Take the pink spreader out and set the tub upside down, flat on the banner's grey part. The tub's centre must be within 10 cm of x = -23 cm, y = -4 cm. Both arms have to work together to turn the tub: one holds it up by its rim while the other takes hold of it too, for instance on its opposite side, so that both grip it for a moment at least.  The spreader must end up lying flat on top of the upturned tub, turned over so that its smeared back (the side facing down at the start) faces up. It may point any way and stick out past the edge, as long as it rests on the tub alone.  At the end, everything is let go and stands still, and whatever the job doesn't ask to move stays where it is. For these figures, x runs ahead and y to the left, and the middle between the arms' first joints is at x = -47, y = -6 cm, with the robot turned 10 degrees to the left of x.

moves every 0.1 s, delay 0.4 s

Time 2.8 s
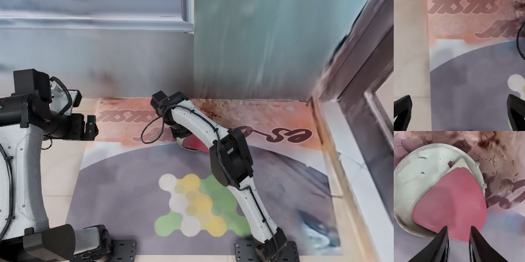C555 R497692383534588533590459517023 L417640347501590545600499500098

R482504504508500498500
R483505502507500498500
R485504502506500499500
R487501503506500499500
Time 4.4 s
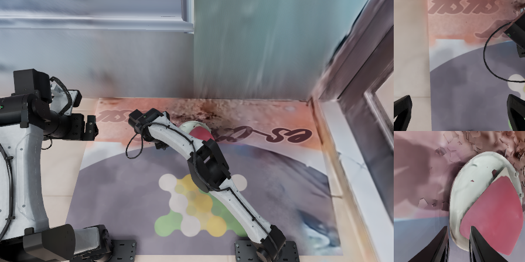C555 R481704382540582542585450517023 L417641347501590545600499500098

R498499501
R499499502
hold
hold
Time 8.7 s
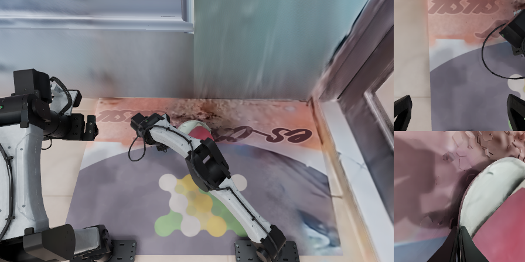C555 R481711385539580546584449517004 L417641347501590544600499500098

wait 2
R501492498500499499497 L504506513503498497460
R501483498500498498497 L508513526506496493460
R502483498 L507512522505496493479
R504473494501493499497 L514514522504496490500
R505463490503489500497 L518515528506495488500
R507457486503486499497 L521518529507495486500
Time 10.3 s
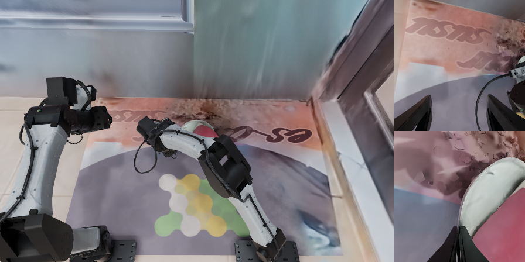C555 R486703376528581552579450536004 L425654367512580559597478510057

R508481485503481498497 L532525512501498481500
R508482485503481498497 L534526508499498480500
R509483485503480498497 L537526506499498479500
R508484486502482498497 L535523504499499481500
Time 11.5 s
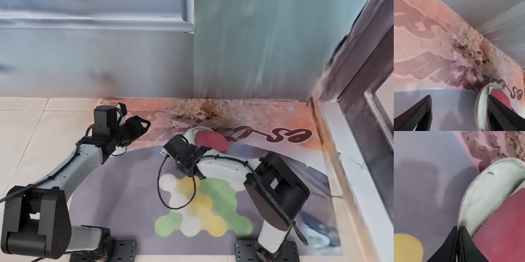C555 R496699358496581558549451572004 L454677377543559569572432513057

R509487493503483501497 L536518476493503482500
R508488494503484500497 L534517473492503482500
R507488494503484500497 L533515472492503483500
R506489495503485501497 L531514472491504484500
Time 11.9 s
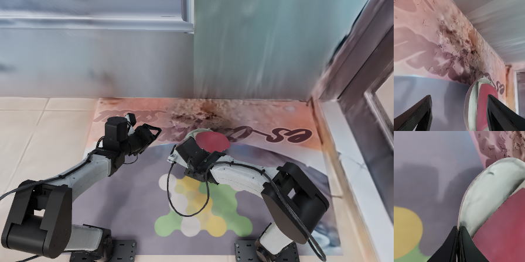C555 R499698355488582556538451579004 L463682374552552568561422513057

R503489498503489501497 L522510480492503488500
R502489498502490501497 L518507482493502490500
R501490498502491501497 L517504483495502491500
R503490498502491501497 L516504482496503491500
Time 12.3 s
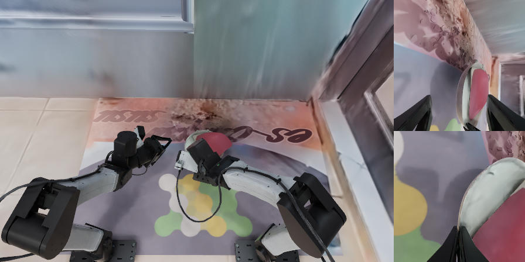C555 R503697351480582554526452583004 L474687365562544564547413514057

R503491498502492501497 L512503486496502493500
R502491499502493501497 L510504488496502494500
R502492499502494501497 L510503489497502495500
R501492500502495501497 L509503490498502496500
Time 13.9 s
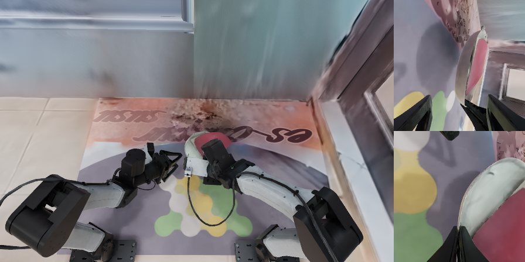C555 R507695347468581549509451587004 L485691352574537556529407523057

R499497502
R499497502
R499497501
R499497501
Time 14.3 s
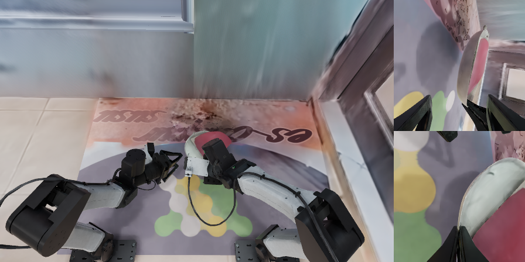C555 R507695347468581549508450586004 L485691352574537556529407523057

R498497502
R498497502
R498497501
R498497501 L511502507504501502500
R498497502 L520504513506502503500
R498497502 L522505517507502505500
R499497501 L519498523508500504500
L515493525508498502500
L512495523507497502500
L509495521506497501500
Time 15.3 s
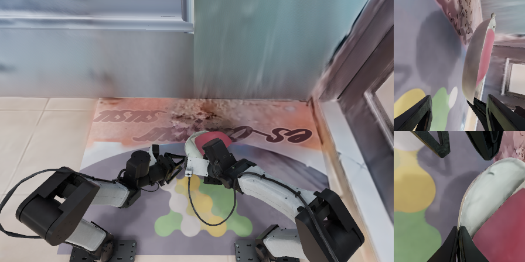C555 R507695347468581549508450586004 L490695350577537552530407522057

L508494519506497501500
L507493518505497501500
L507493517505497501500
L507493518505497501500
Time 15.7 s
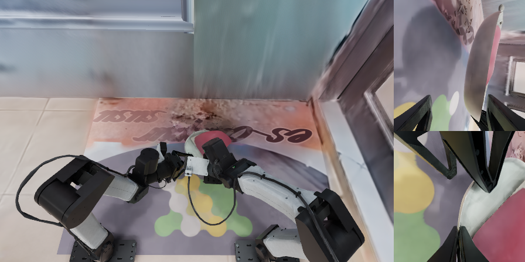C555 R507694348467580550509450586004 L495697354577537552532407519057

L507494517505497501500
L505492516505497500500
L503491514505497500500
L501491513504497500500
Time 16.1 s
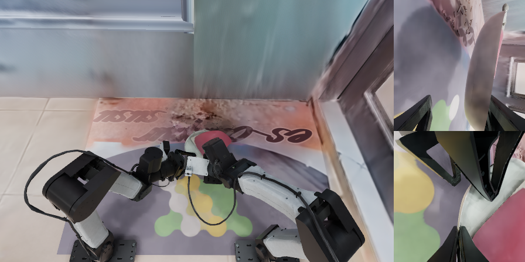C555 R507694348467580550509450586004 L497698356577537552533407518057

L501491513504497500500
L501490513504497500500
L501491512504497500500
L500493510503498501500
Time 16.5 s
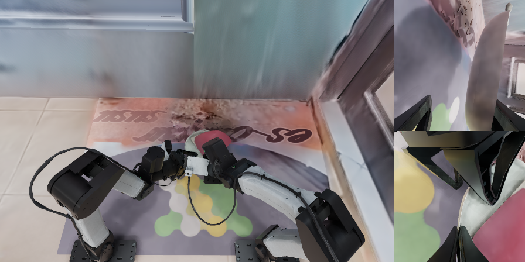C555 R507694348467580550509450586004 L498698357577537552533407518057

L499497506
L499498503
L499499501
hold
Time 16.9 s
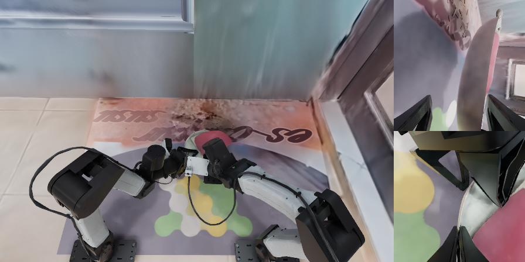C555 R507694348467580550509450586004 L499696359576535554532407516057

hold
L500498500501500500460
L500498500501500499460
L500498500501500499465
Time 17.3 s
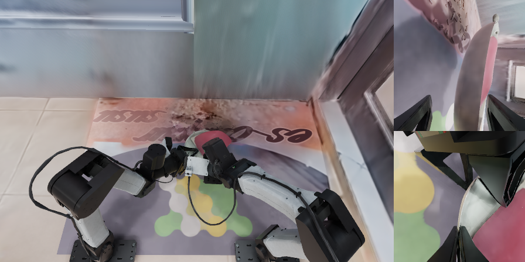C555 R507694348467580550509450586004 L499696360575536555533407515057

L499500500500500500482
L499501499499499499487
L500501499498499499488
L500501499498499499488
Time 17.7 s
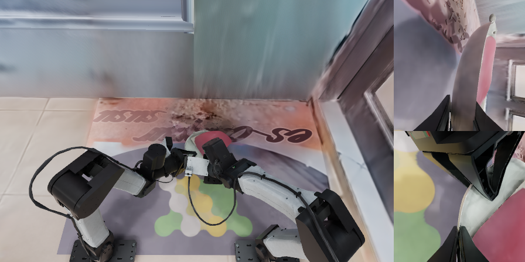C555 R508694347468581550508450586004 L499696360576535555533407514016

hold
hold
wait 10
R499500500500500501515
R499500500500500501515
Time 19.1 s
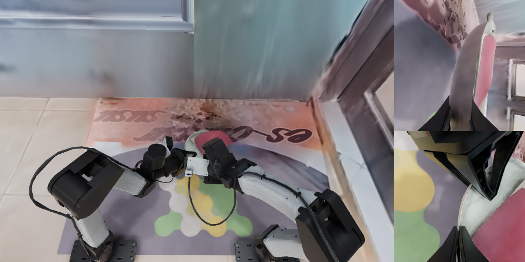C555 R508694347468581550508450586004 L499696360576535555534407513013

R500502499499500500510
R503507497498498497500 L501499498504503502490
R503507497499498496500 L502498498505504503490
R503507497499498496500 L502498498505504503490
R506500493499498496500 L502497499505504502490
R509493490499498497500 L502498499504503502490
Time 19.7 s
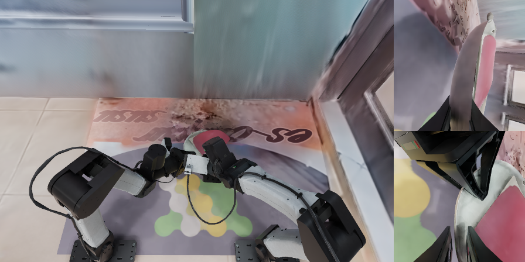C555 R507692348466579552512449585018 L499696360574536556530407520013

R509482490 L502498499502503501490
R507475491503499500500 L502498499
R500478496504494503500 L496498502500506499490
R495484500505490505500 L490498506499509499490
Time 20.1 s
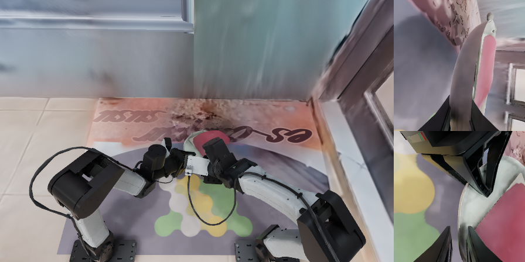C555 R508693346468581549510452587018 L499697360574536556532407517013

R492487502507485506500 L483498510498514499490
R492488503509481508500 L484494511499518498490
R496492502511478507500 L487488512501522497490
R501501499511477506500 L489489510502524496490
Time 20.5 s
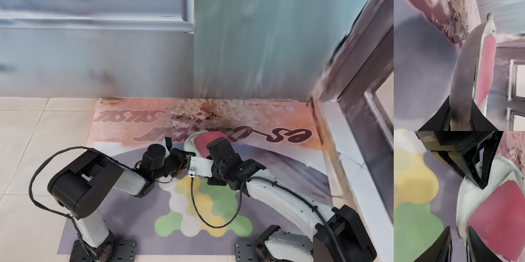C555 R510688344467580549509451587018 L499697360576536555534407515013

R505511497512476504500 L489492507502524496490
R507514498513476504500 L489493506502524496490
R508516498514476503500 L489493506502523496490
R508518499515476503500 L489490508504522495490
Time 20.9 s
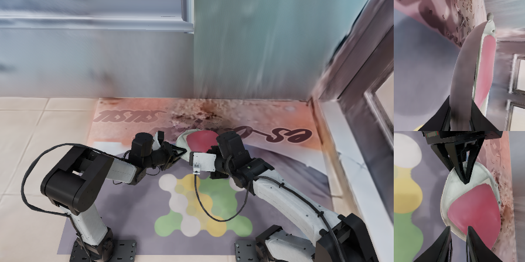C555 R508681348452570553504442581018 L490698364580540544536408516013

R507522500515477502500 L489489509505521495490
R506526499515477501500 L488490509506520494490
R504524499516478501500 L488490510508520494490
R503522498516480501500 L489490511509518494490
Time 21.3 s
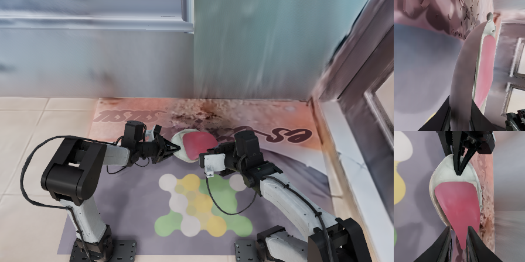C555 R511679353437555555493426567018 L484698367588541524538409515013

R501520493510484501500 L494490511512514493490
R500519492509486500500 L494490511512512493490
R500516494510488501500 L494492508507510493490
R501518496509490500500 L493494510506509494490
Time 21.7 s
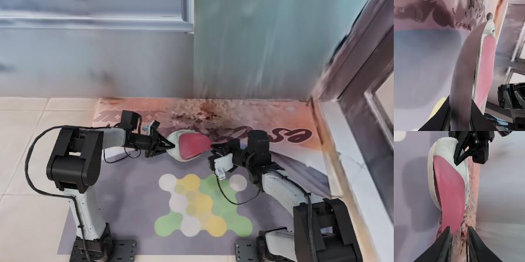C555 R515682359426542553485413547018 L478698369591541505540410515013

R501519492504492500500 L495495509506507494490
R501518492504493499500 L496495509506506494490
R502516494506493500500 L495495509504506494490
R502516495507493500500 L494496510502506494490
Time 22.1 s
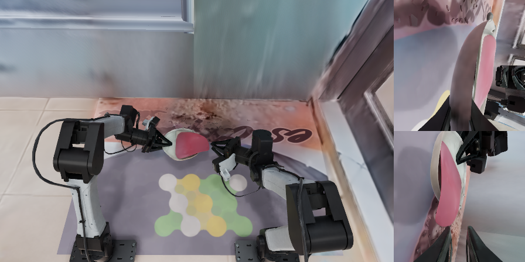C555 R515683361419532550481406530018 L476696371592540496540409506013

R502517495506493500500 L494498510503505494490
R501516492502495499500 L496498509504503494490
R501515491499496499500 L498498507503501495490
R501512491 L500497506501500495490
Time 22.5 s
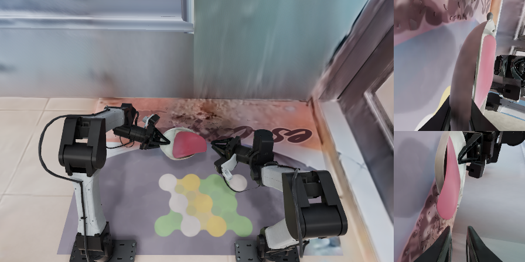C555 R515683363416527548480404519018 L474695372591539489539408502013

R501512492 L500498505499499495490
R502513493497499499500 L500499504498498495490
R502513493497500499500 L500499504497498496490
R502512493497500500500 L500498504497498496490
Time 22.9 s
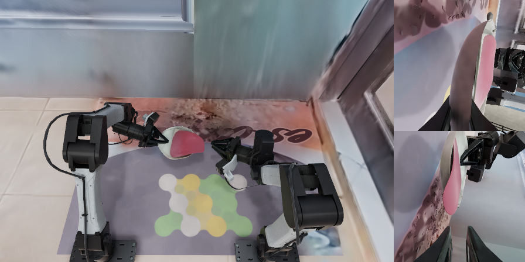C555 R515684363414524545479403512018 L473695373591538486538408496013

R501509494 L501497503498498497490
R500504497 L501497502
hold
hold
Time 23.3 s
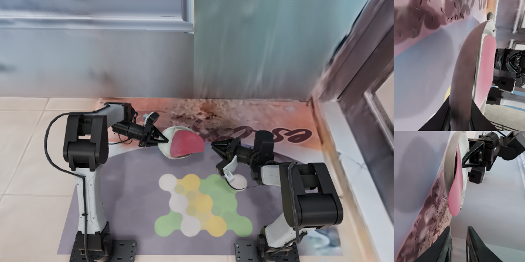C555 R515686362414525544479403512018 L473696374592537487536407496013

hold
hold
hold
R495499503502500505518
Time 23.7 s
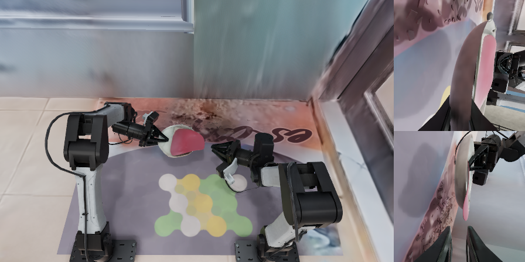C555 R515687361414525544479403514018 L473695374593534487534406497013

R490498505504500511518
R485504505501500515509
R481508503496499516500
R484509501491499511500
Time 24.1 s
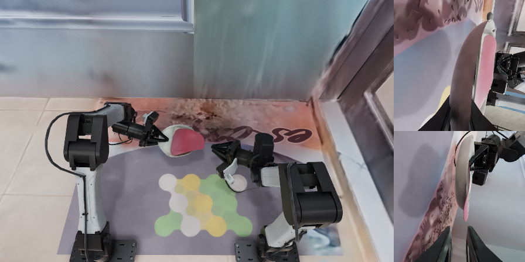C555 R515687361414525544479403513018 L473695374593534487534406499013

R486508503489500507500
R487501507494501504500
R487500509497502502500
R488497512
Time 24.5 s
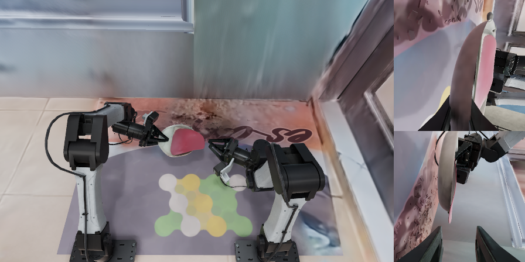C555 R512686364411506546492400497036 L473695374593534487534406499013

R489495515501503501500
R489496515501503501500
R489497515
R490496514
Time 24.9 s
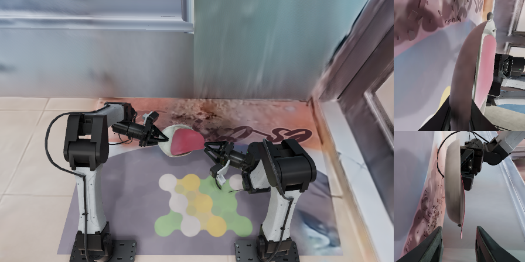C555 R508688363410506544496400505036 L473695374593534487534406499013

R493495512
R495495511
R496496510
R496496510
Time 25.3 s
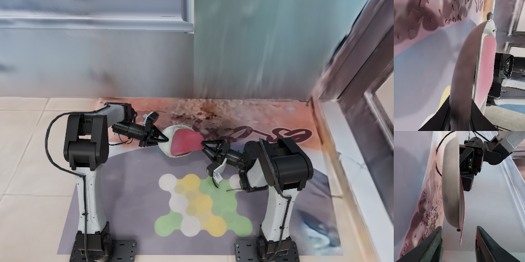C555 R506688365410506544497400506036 L473695374593534487534406499013

R496496509
R496496509
R497497507
R498499505
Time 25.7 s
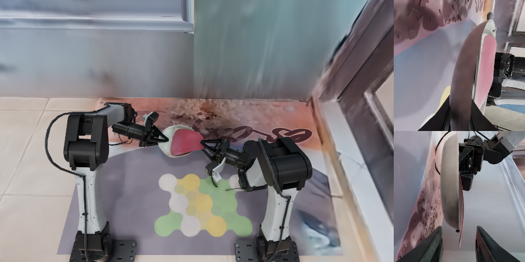C555 R505688366411505545497400505036 L473695374593534487534406499013

R499499503
hold
hold
hold
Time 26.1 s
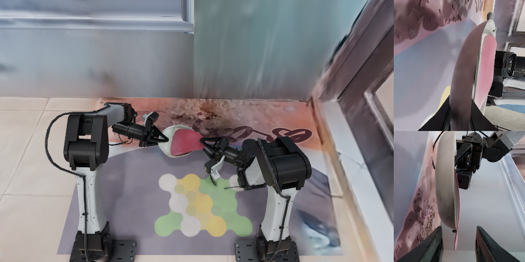C555 R505687367411505546497400504036 L473695374593534487534406499013

hold
R500500499500499500464
R500500499500499500464
R500500499501499500488
hold
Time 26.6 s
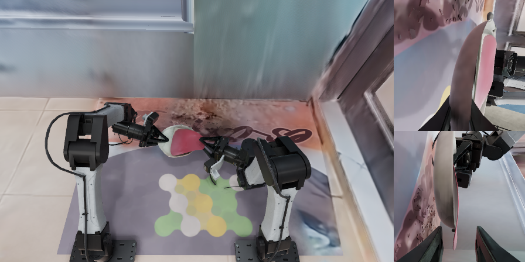C555 R504687368412505547497400505036 L473695374593534487534406499013

hold
hold
hold
hold
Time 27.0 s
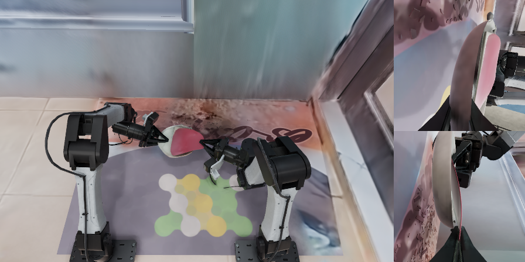C555 R504687368412505547497400505002 L473695374593535487535406499013

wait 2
R502489499
R504477498
R508464494 L508493489500496496490
R511453492505500502499 L515488477500492492490
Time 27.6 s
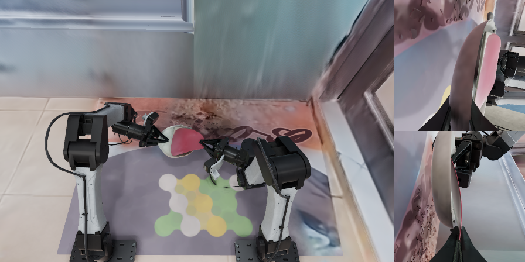C555 R504687368412504547497400504002 L473695374593535487535406499013

R516455490506500502499 L521483466495490490490
R517464488503500502499 L525481460488489488490
R515474487 L524486463481490489490
R514476485501500502499 L522491460474490488490
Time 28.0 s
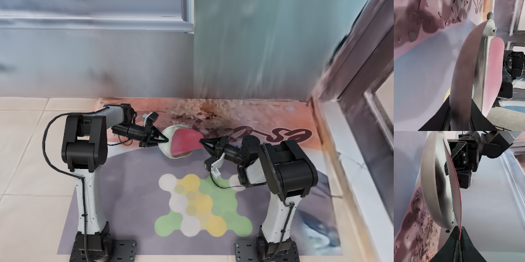C555 R505683368411506545497400508002 L473695373594534492533406492013

R515477484 L521495462473489488490
R515479485 L519500464470489490490
R510485488479499512499 L512507478490495498490
R505494491458499521499 L505512496517498505490
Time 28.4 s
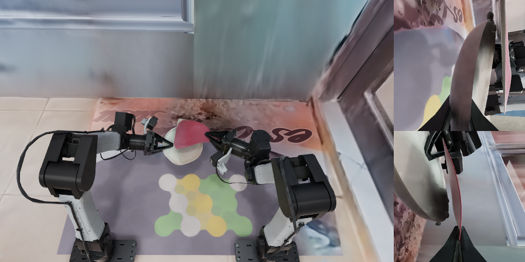C555 R509671366411503546498400502002 L479687364597522506522405478013

R503500493440500528499 L501511508547500509490
R503501494431500531499 L501509509564503511490
R503501494428500533499 L501510508571504513490
R503501494426501534499 L501511508575505514490
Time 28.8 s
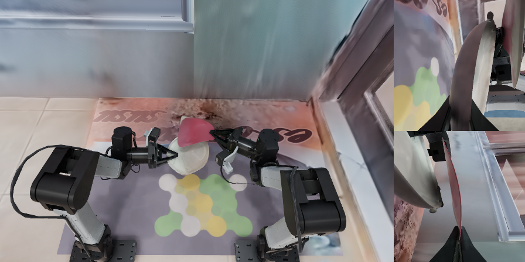C555 R512665364411501546504400509002 L484683352599512507513402485013

R503501495425501534499 L501511508577505514490
R504501495424501534499 L501510508578506514490
R503500495424501534499 L501509508578506514490
R503500495424501534499 L501509508579506514490
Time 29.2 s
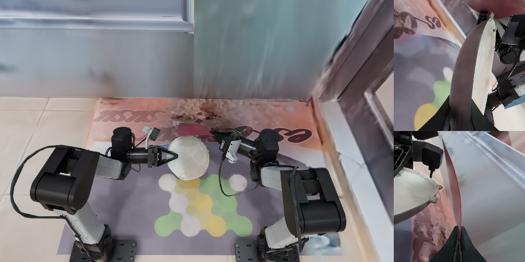C555 R512665364411501545528422556002 L484683352599511508514422440013

R503499495425501534499 L501508508580506513490
R503498495425501534499 L501508509579506513490
R503498495425501534499 L501509508578506513490
R503498495426501534499 L501510508578506514490
